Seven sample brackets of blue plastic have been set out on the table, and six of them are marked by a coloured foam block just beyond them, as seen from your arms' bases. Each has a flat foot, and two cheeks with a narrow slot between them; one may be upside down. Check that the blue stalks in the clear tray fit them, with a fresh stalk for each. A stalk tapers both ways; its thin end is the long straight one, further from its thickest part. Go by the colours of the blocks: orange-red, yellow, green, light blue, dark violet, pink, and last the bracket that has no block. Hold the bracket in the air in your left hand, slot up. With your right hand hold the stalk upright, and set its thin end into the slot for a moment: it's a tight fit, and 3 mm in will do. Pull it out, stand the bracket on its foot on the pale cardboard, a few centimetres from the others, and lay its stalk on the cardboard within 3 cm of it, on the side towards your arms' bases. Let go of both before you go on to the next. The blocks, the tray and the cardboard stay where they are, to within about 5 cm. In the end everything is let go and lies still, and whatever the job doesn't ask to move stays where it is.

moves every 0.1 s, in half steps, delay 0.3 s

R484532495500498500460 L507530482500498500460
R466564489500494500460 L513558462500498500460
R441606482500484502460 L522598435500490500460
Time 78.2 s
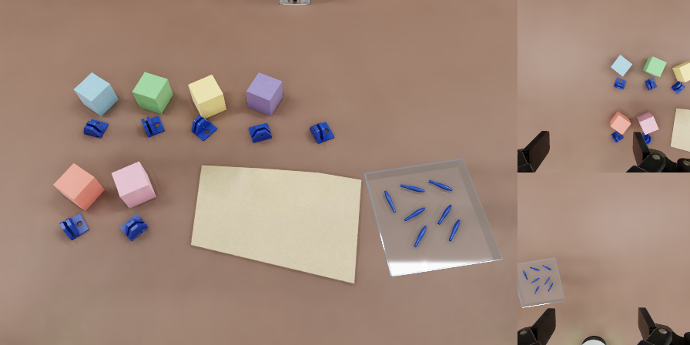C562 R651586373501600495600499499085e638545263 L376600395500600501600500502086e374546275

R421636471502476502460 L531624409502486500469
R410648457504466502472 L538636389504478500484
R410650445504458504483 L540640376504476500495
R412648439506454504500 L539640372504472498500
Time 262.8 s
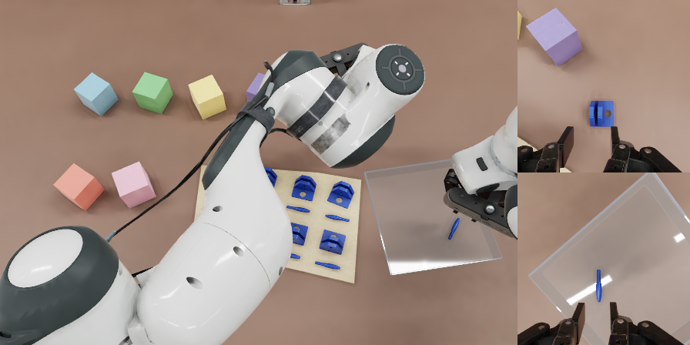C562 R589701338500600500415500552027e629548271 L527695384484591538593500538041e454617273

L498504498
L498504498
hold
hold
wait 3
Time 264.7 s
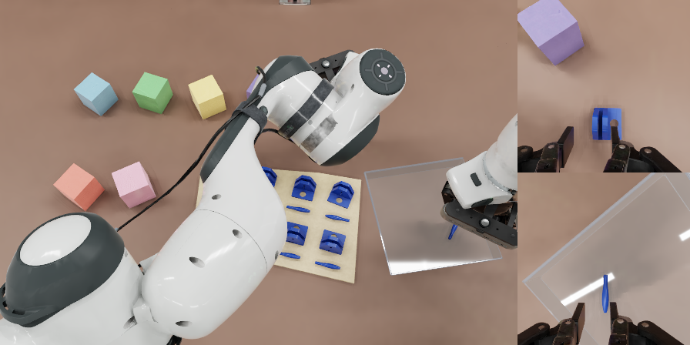C562 R591710336503600501414502550027e631551280 L523706388484592535592501539041e453621277

R482530499498504504500 L516528513e493520526
R482530497498506504500 L514524513
R480530497498506504500 L512520512
R480530497496506506500 L508514512
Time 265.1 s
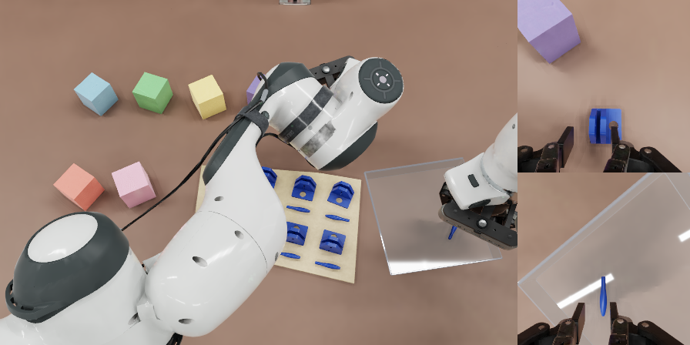C562 R591711337503600501413502550027e631552282 L523710388484592537592501538041e453623278

R482530497496504506500 L510508512
R482532497496504506500 L510506512
R484530499498504506500 L510504512
R484528499498504504500 L510504512
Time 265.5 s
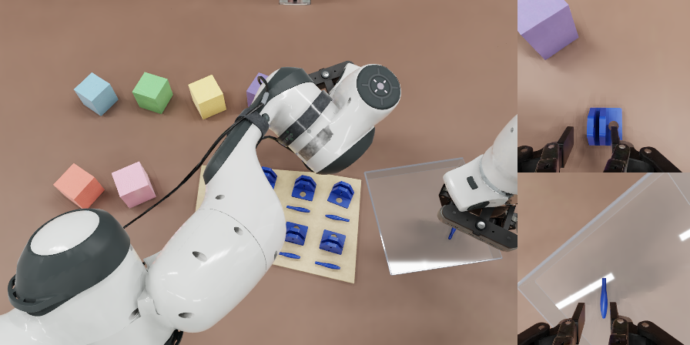C562 R590711336503600501414502550027e631552283 L523712388484592536592501538041e453623279

R482526499498506504500 L510504512
R482524497496506504500 L508504510
R480524497496506504500 L508504510
R484522497496504504500 L504506508
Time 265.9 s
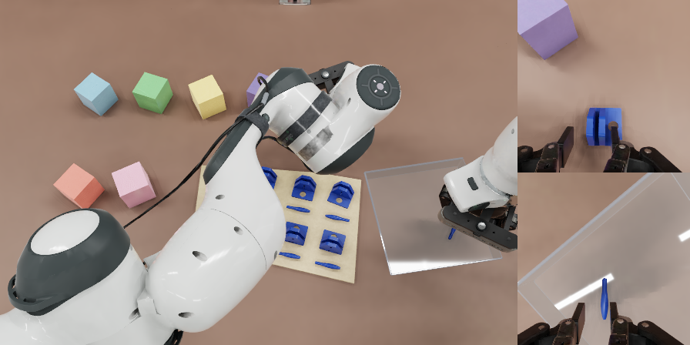C562 R591712336503600501414502550027e631553284 L524712388484592537592501538041e453624280

R488518498 L502506506
R494510500 L500506502
hold
hold
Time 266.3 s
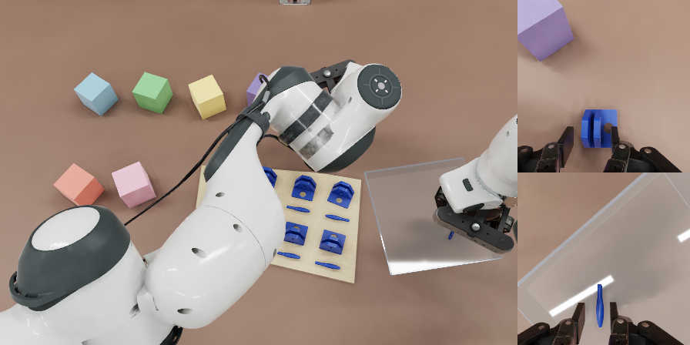C562 R588715336501600500415501552027e630554286 L525713389485592537593500538041e452624281

R502502496 L500494500
R502502496 L498494500
R502502496 L498494500
R502502496 L498496500
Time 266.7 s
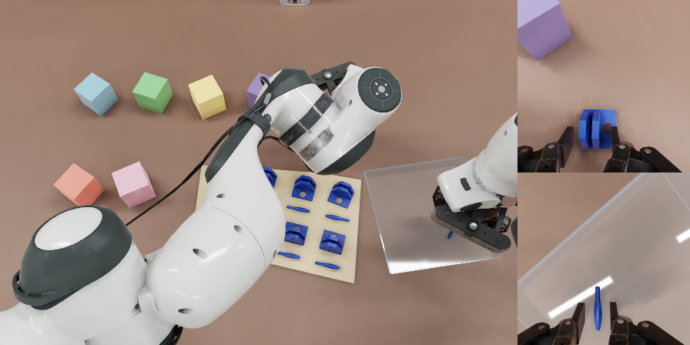C562 R588715336501600500415501552027e630555287 L525714389485591538593500537041e452625281

R502502496
R502502496
R502502496
R502502496
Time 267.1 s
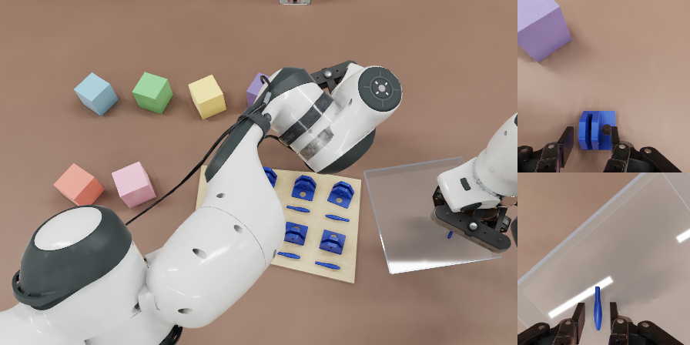C562 R588715336501600500415501552027e630555287 L525713390485591538593500537041e452625281

R502502496
R502502496
R502502496
R502502496
R502502496
R502502496
R502502496
R502502496500500500472 L498500496498498500460
R502502496500500500472 L498500496498498500460
R502502496500500500472 L498500498498498500460
R506504494498500498487 L500500498498500500475
R508504494498500498492 L500500498498500500481
R508504494498500498492 L502500498500500500481
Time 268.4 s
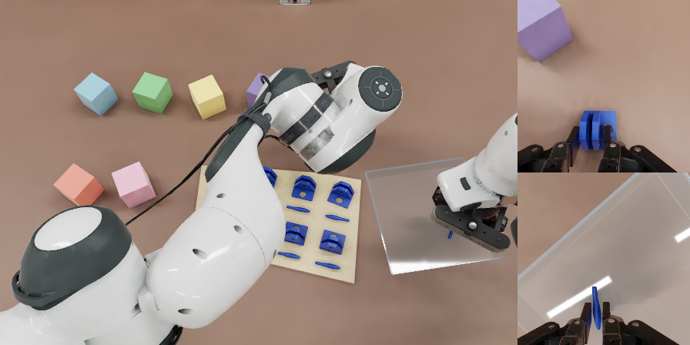C562 R587715337500600500415500552008e630555287 L524713390484591538593500538019e452625281

R506504494498500498492 L502500500500500500481
R506504494
R506504494
R506504494
R506504494
R506476494 L502484500
R506448494 L500468502
R508412494498516498492 L500440500
R512376500502528496492 L498416500
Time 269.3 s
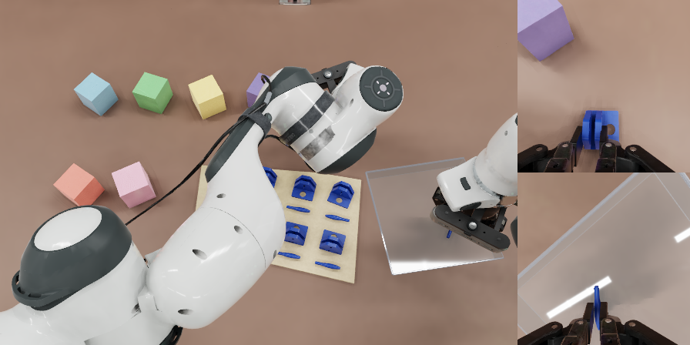C562 R587715337500600500415500552008e630554286 L525713389484591538592500538019e452625281

R522340505506556494492 L492400492496508500490
R532320505506576492492 L484396487494516500490
R516320507494594502492 L461410473490530500490
R494328512485606515492 L439426460488542502490
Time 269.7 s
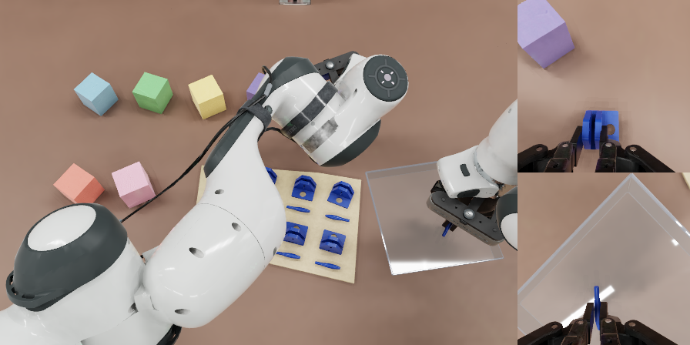C562 R584705336495600494425500567008e630551277 L526703390485591538592499538019e452620280

R453362524473614523492 L420454447486554501490
R421396535461616529492 L410478435486562499490
R397430542449616532492 L407500423486566495490
R388452546439616534492 L407512419486568495490
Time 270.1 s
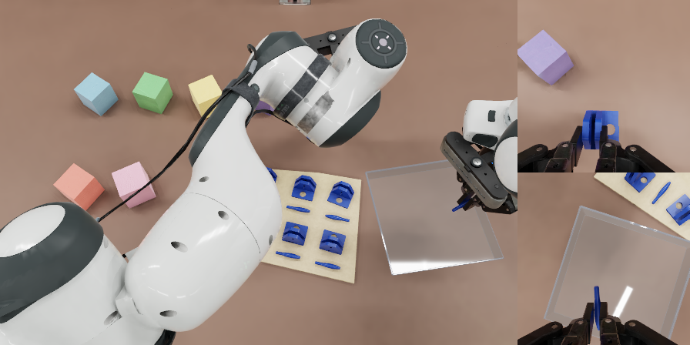C562 R584683337486598490469506595008e625545258 L523688390491592538598501521019e452608274

R382466550427612533492 L409516417488570494490
R380470554419608533492 L415514417490570492490
R380468556411604529492 L421510419494572492490
R380464558407600525492 L425508419496572490490
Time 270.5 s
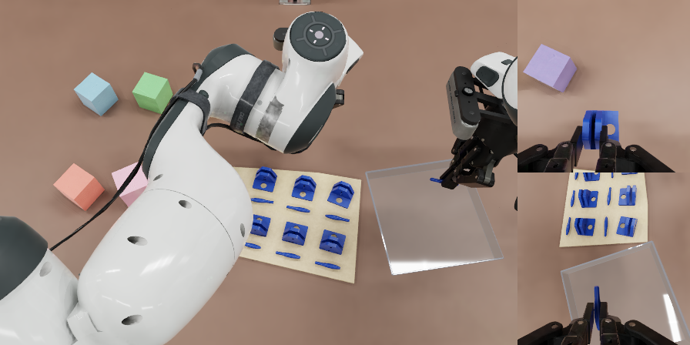C562 R570675341464591480527531591008e627546262 L512686384504594535599501488019e448592265

R378460558401592522492 L427504417500572490490
R378454558397586520492 L431502416502572488490
R374450559391578516492 L431500418506572488490
R372448559386572514492 L431496420508572488490
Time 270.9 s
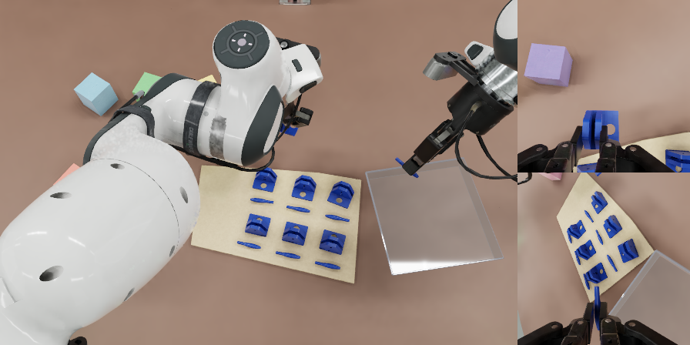C562 R554673346441574468561568541007e632551281 L501687378517594530589498455019e439577265

R366448561380562510492 L427492419511572486490
R362446563378554508492 L425488417513570486490
R354444567376544507492 L429486419516562487490
R350440571374538507492 L435482420516554489490e400440506
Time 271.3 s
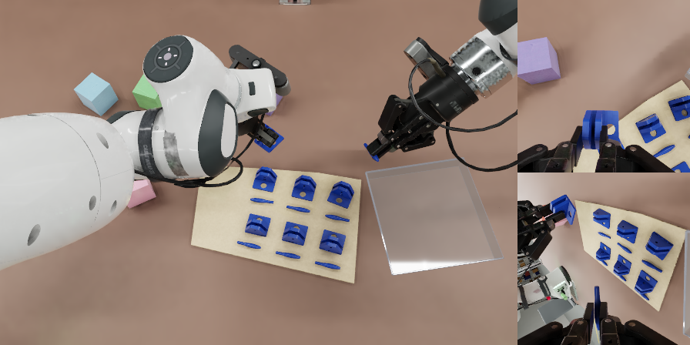C562 R538669352423549459562573471007e635562298 L491688370532592525568496427019e426564270

R348442570382528506492 L470484441514538493490e440464494
R350444567392520508492 L505488460510528496490
R362454553418512509492 L525496475506518500490
R371460539438508508492 L531504483504512502490
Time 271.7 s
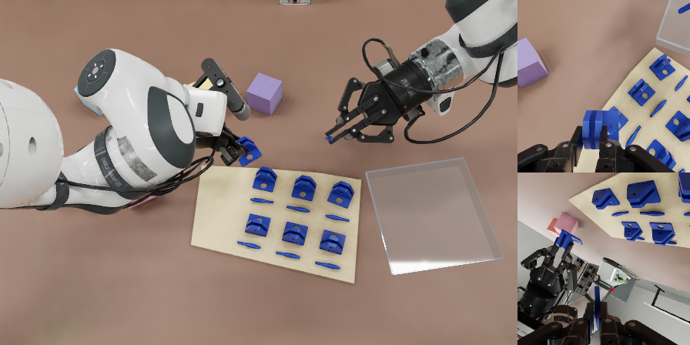C562 R519666359413522455550533420007e632578313 L481686363544587521546497412019e414556274

R391466522464504509492 L528504487504510502490
R406466511482504511492 L522504489504508502490
R426462509494504510492 L516502489504508504490
R440460510500504510492 L514500487504506504490
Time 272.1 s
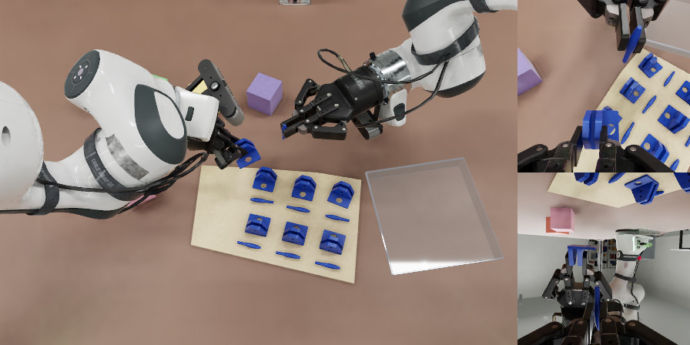C562 R500668363411505454546499411007e625594321 L484684362547586520542498409019e411555274

R454456514502506508492 L514496487504506504490
R461454515502506508492 L512492488502506504490
R471452517502506508492 L510488488502506504490
R475450519502506510492 L510486488502506504490
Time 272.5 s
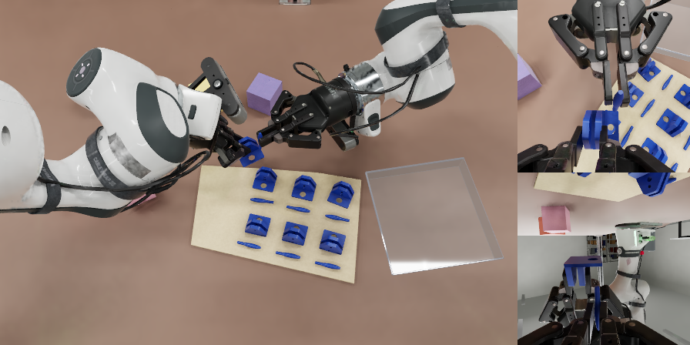C562 R492671361412503453547497412007e620600323 L485683362547586520542498409019e411555274

R479448521502506510492 L509486484502506504490
R481448521502506510492 L509486482502506502490
R481448521502506510492 L509490482
R481448521502506510492 L507494480
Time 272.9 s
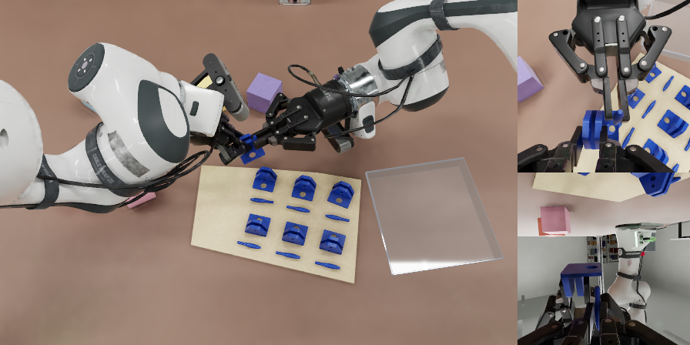C562 R491671360412503453547497412007e619601323 L485681363546586520542499409019e411555273

R483454517504504508492 L505498480502506502490
R488466508504502506492 L507498478502506502490
R496482502 L507500478502506502490
R502494498 L507500478502506502490
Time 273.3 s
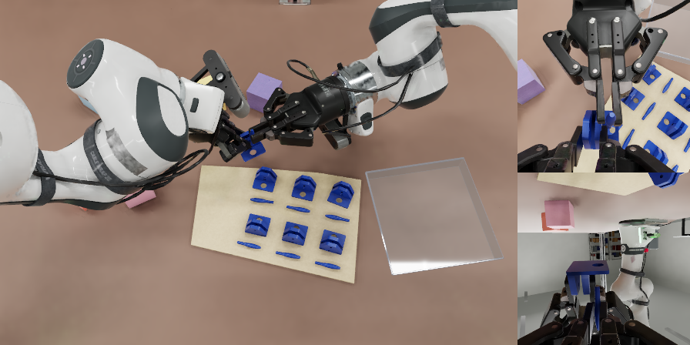C562 R489667363411500455545498411007e619601323 L485680364546586520542499409019e410554273

R506502496 L503500482
R506502496 L499500486
R506502496 L494500490
R506502496 L492502494
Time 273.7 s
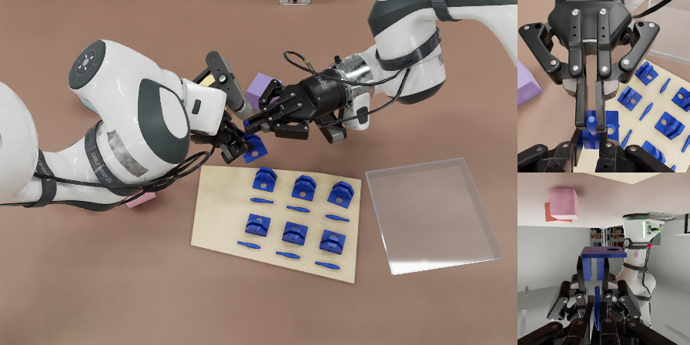C562 R488665363411499455545499411007e619600323 L487680362547586520540499408019e410554273

R506502496 L494500496
R506502496
R506502496
R506502496
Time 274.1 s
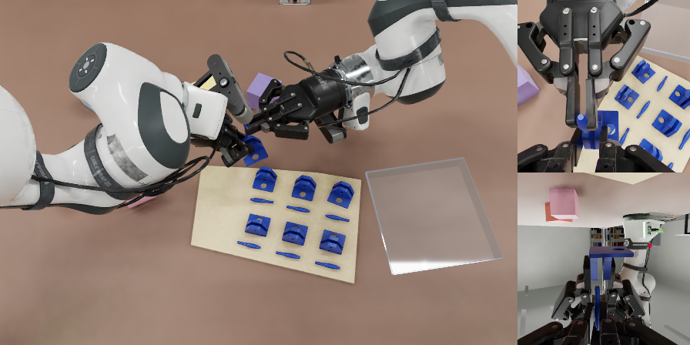C562 R488665363411499455545500411007e619600323 L486680361546586520539500408019e410554272

R504500498
hold
hold
hold
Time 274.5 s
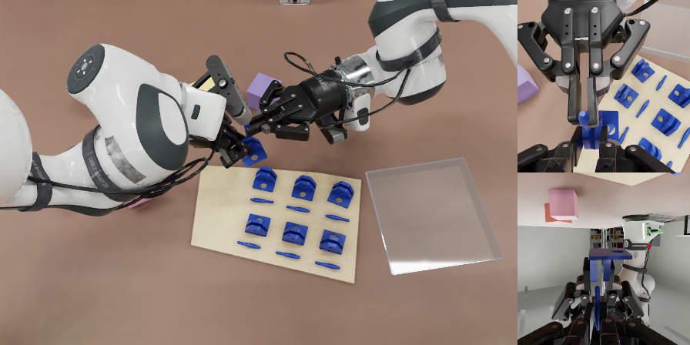C562 R488665363411499455545500411007e619600322 L486680361546586520539500408019e409553272

hold
hold
hold
hold
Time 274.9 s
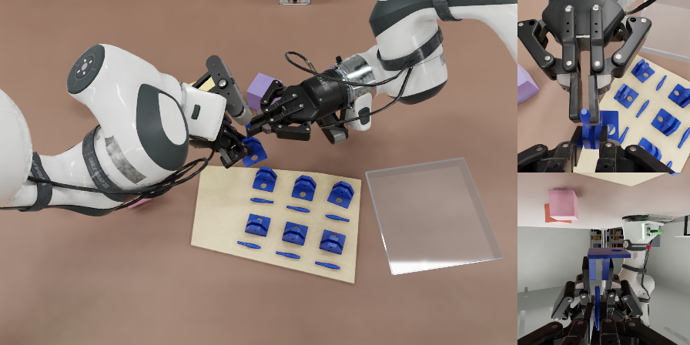C562 R489665363411500455545500411007e619599322 L486680361546586520539500408019e409553272

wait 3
L500498504
L502492506
L502490504
L502488504
L502486504
L502486502
L502484502
L502484502
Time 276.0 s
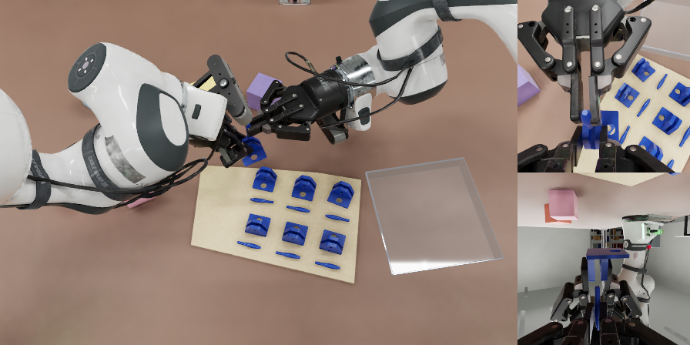C562 R489665363411500455545500411007e619599322 L486679361545587520538501408019e409553272

L500484502
L500482500
L500482500
L500482498
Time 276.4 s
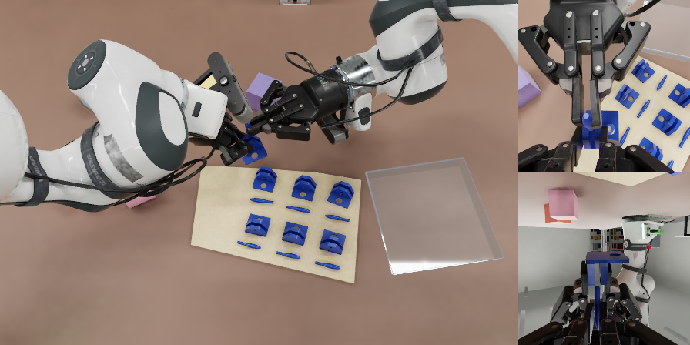C562 R489665363411500455545500411007e619599322 L486678361546587520538501408019e408553272

L500484496
L502486496
L502486494
L502486494
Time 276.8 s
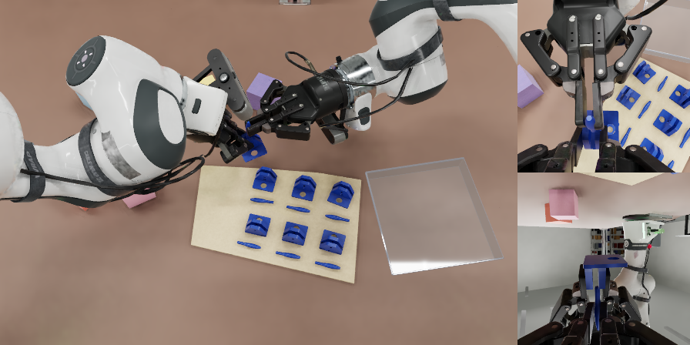C562 R489665363410499456544500410007e619599322 L486677362545587520538502408019e408553272

L502486494
L502486494
R502504500 L502488496
R502506500 L504490496
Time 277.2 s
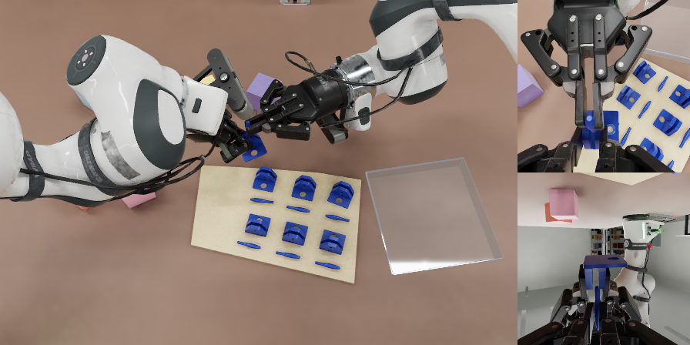C562 R488664363410499456544500410007e619599322 L486677362545587520539501408019e407553272

R504508500 L504492498
R504510502 L504494498
R504510502 L504494500
R504512502 L504496500
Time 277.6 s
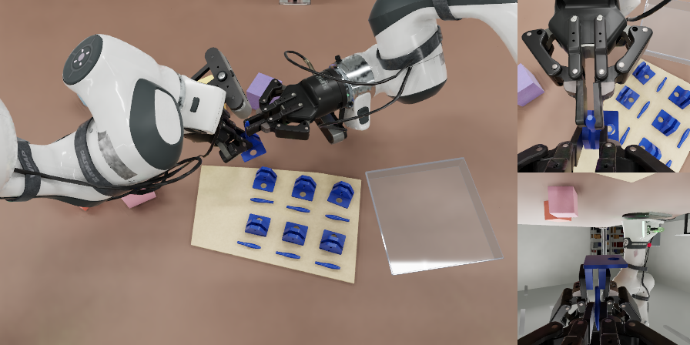C562 R488664362411499455545500411007e619599322 L486676361546587520540501408019e406552272

R502508500
R500504498 L498510498
L496514498
L496512498
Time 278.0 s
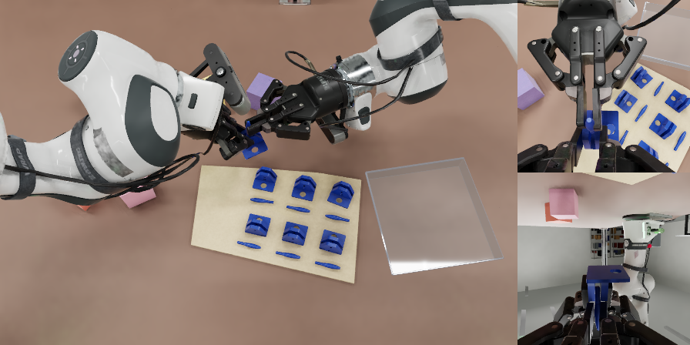C562 R489665363410499456544500410007e619599322 L487673362548585520540500408019e405551272

L496508498
L496508498
L496510498
L496510498
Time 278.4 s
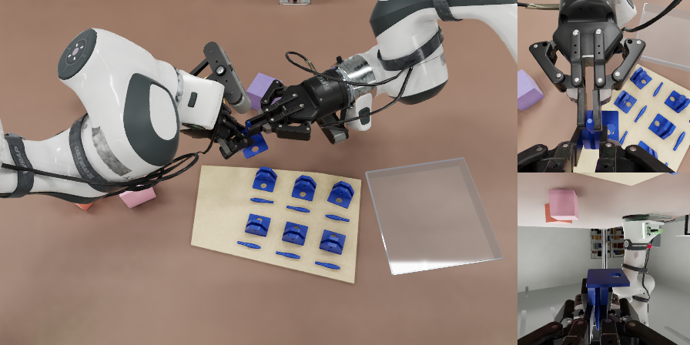C562 R489665363410499456544500410007e619599322 L487673361547586520539500408019e404551272

L496510498
L496508500
L496508500
L498508500
L498506502
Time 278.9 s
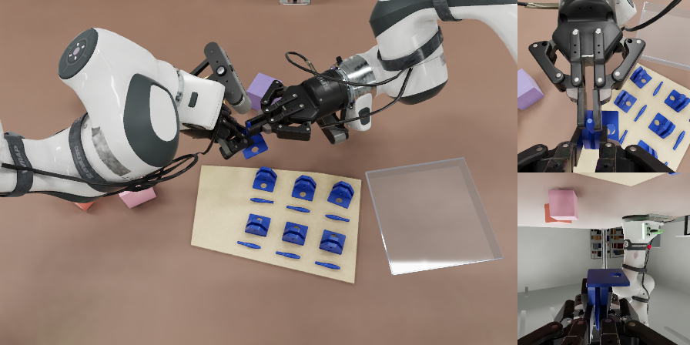C562 R489665363411500455545500411007e619599322 L487673361547586520539500408019e404551272

L500506502
L500504502
L500504502
L500504502
L500504504
L500504504
L500502504
hold
L502498504
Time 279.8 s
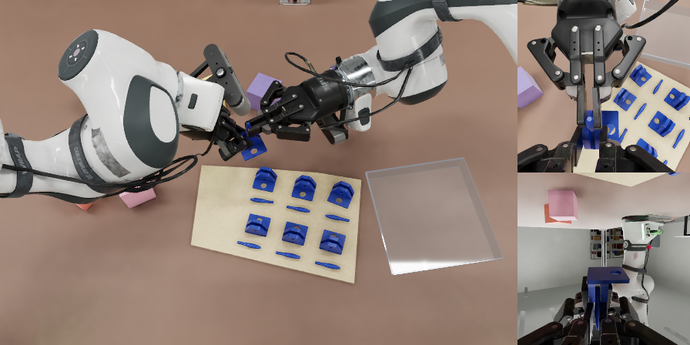C562 R489665362411500455545500411007e619599322 L486674361546586520539500408019e405551272

L502498504
L502498504
L504498504
L504498504
L504498504
L504498504
L502498502
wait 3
L500504502
L500510502
L500518500
L500526500
L502532500
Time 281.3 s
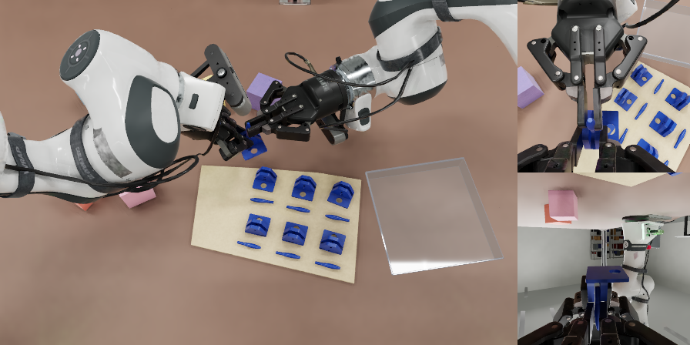C562 R489665363411500455545500411007e619599322 L486674361546587520539500408019e406552272

L502536502
R502496502 L490544492500504500490
R502492502 L477550483500508502490
R532482507 L461550467500524504490
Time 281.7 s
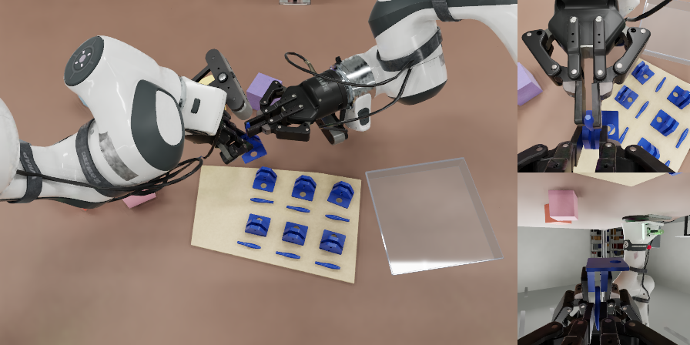C562 R488665363411500455545500411007e619599322 L486678361545587520540500408019e408553272

R562472512 L448548452498538508490
R583484471516498497492 L442542444498546508490
R595500424536498493492 L440534440496552508490
R587518373554494488492 L440530438496554506490
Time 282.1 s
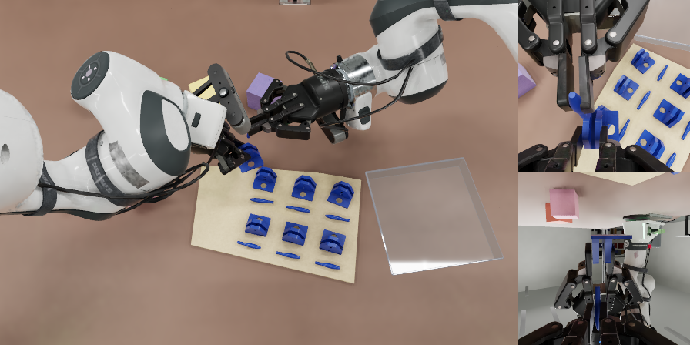C562 R490664364410499456544500410007e621598322 L483686358543589517532502405019e411555273

R578532339567492482492 L442524438496556504490
R572540329573490477492 L444528438496558502490
R574542333577490475492 L446532436494558500490e480492507
R571536361577488477492 L458552447494552498490e514510511
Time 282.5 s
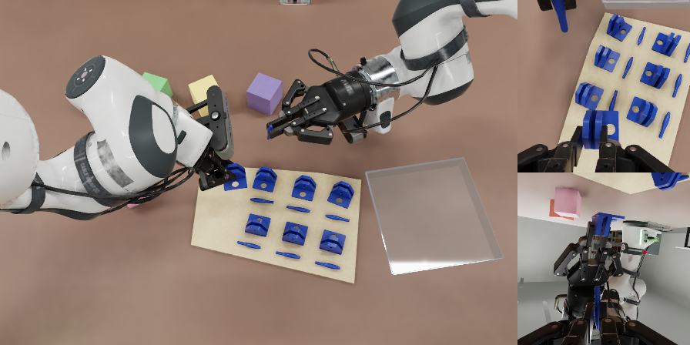C562 R500665355411505456544520413007e626589319 L476693353540591506508503400019e411555274

R570530387577488477492 L471574461496544498490
R560522432575484479492 L481582477498528500490
R549516464573482481492 L493584486498516500490
R540518487573478481492 L502566494500508498490
